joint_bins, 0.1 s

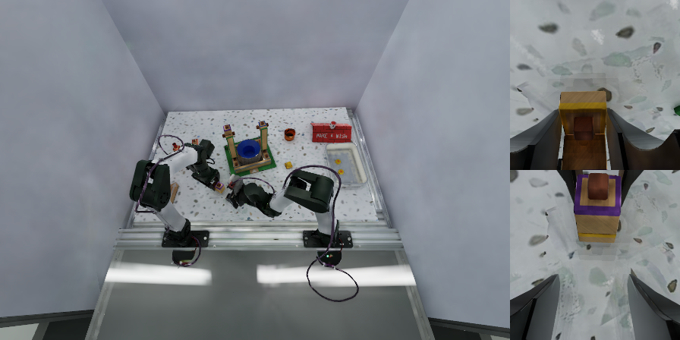R joints 67 110 38 54 5 0, 195 116 44, 46 84 -29, 88 -48 1, 51. L joints -17 95 59 -56 -1 -74, 244 198 38, -1 1 -100, 85 -52 -1, 31. Camera -208 -47 932, 51 5 -86, 1 -100 -5

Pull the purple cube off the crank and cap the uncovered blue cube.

128 128 128 128 128 128 154 128 128 128 128 128 128 0
